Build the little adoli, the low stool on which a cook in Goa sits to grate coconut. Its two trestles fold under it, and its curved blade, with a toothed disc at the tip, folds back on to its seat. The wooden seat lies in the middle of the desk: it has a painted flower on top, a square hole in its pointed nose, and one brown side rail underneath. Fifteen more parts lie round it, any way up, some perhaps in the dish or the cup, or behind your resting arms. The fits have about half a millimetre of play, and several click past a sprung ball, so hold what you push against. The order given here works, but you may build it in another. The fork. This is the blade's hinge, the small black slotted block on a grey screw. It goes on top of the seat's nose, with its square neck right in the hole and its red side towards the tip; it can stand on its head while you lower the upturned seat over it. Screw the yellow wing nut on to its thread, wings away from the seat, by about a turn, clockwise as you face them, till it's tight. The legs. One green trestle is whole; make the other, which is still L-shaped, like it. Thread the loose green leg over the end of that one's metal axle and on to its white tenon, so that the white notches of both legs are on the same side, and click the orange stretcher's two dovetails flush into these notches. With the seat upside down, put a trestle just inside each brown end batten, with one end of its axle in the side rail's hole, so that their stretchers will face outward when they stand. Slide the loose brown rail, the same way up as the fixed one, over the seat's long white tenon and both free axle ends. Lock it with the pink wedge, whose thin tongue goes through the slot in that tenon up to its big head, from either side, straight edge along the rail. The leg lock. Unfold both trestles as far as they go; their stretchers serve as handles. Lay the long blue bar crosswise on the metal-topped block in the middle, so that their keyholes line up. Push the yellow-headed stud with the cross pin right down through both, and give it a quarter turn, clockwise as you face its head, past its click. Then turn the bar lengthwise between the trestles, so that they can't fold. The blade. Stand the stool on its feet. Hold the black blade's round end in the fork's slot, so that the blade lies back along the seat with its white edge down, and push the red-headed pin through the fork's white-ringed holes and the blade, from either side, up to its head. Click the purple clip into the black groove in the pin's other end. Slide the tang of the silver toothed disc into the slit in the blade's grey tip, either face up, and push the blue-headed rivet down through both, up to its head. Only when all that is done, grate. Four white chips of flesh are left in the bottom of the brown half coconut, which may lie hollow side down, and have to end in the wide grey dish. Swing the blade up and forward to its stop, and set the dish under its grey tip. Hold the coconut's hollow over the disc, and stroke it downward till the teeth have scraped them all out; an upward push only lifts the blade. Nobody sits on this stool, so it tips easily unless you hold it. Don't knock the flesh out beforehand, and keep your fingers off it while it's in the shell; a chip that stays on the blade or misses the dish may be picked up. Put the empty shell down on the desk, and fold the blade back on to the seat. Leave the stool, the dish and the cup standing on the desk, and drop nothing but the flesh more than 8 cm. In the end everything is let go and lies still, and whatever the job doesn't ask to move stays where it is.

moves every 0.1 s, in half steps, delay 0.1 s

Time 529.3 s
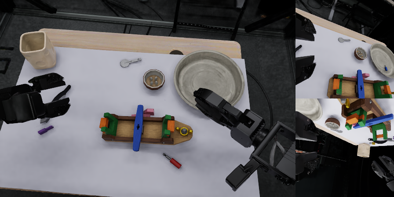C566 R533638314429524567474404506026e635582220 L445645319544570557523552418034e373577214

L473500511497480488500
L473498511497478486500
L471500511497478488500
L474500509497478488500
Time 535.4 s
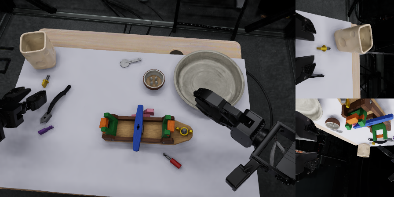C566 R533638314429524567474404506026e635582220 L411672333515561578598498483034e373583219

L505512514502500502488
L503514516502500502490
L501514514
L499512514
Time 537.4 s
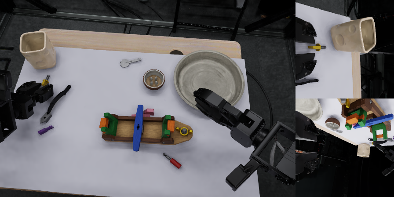C566 R533638314429524567474404506026e635582220 L413679342515561578598499482022e375588229

L498506506
L498504502
hold
hold
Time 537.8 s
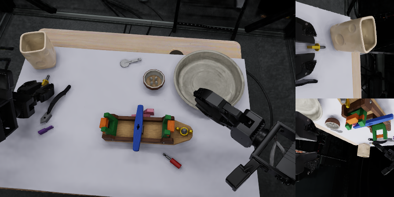C566 R533638314429524567474404506026e635582220 L413680343515561578598499482022e375588230

hold
hold
hold
L496500502500500502500
L494500502
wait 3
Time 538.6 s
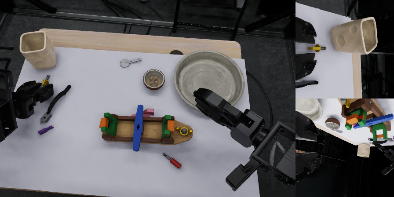C566 R533638314429524567474404506026e635582220 L413680342514561578598500482022e375588230

hold
L500500500500500502477
L500500500500500502478
L502498500500500500485
L502498500500500500494
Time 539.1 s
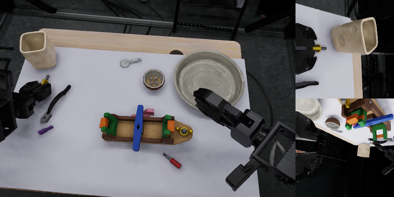C566 R533638314429524567474404506026e635582220 L412680342514561578598501482007e375588230

L502498502500500500494
L502498502500500500494
hold
hold
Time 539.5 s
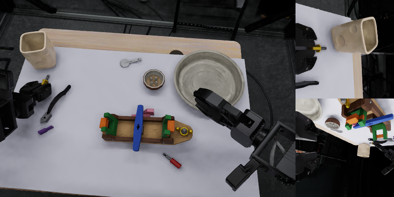C566 R533638314429524567474404506026e635582220 L412680343514562578598501482007e375587229

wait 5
L510460497502508506494
L518420491503514512494
L524400493507522518494
L531408490509526522494
L535420486509528522494
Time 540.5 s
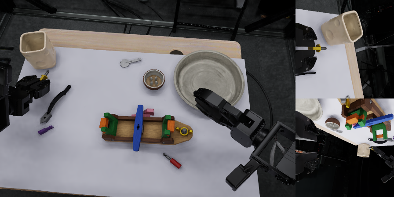C566 R533638314429524567474404506026e635582220 L417667340517562577595511470007e374584224

L535428484507528524494
L535440484507528524494
L537446486507528524494
L533460484507528524494
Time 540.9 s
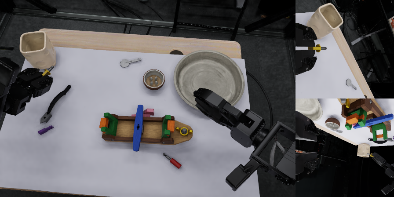C566 R533638314429524567474404506026e635582220 L425654336522562575583529452007e373580220

L535466484507530524494
L529482485505524522494
L525488487505520518494
L525494487503520516494
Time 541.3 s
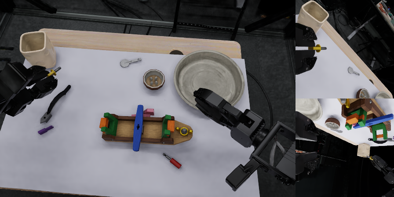C566 R533638314429524567474404506026e635582220 L431648333526563573566543439007e373579219

L525496487503520516494
L527500487505520518494
L527502487503520516494
L527502485503520516494
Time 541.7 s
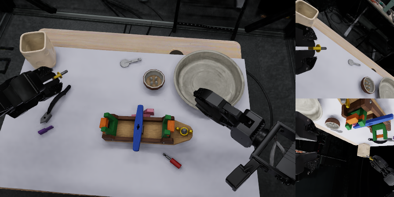C566 R533638314429524567474404506026e635582220 L437647331528564571551553432007e373579220

L525500487503520516494
L527502485503518516494
L525502487503518516494
L529502485503520516494
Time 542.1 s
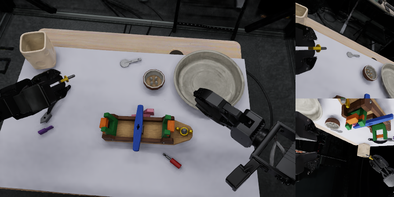C566 R533638314429524567474404506026e635582220 L442647328530566569535560428007e373580221

L525502487503520516494
L525502485503520516494
L525502485503520518494
L527502485503520516494
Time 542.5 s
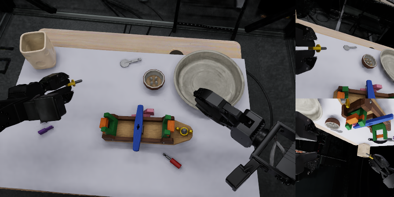C566 R533638314429524567474404506026e635582220 L446648326532568566516565425007e374580223

L527502487503520516494
L527502485503520516494
L527502485503518516494
L525504485503518516494
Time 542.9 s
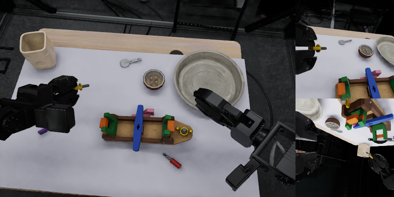C566 R533638314429524567474404506026e635582220 L452647323532570563498568426007e374581225

L527504485503520516494
L525506485501520516494
L527506483501520516494
L529504483503520516494
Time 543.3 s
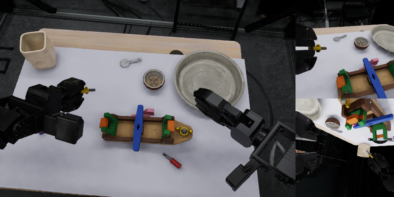C566 R533638314429524567474404506026e635582220 L456647321532573561480568430007e375583228

L529504483503520516494
L527506483503520516494
L527506483503522516494
L527506483501520516494
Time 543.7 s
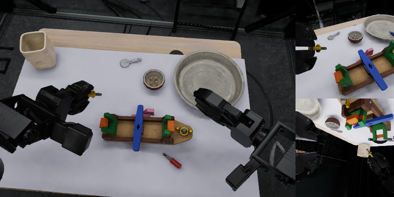C566 R533638314429524567474404506026e635582220 L462647318532575558460566437007e376585232

L525504485501520516494
L529502483503520516494e507522516
L525504487503518516494e507524514
L527506483503520516494
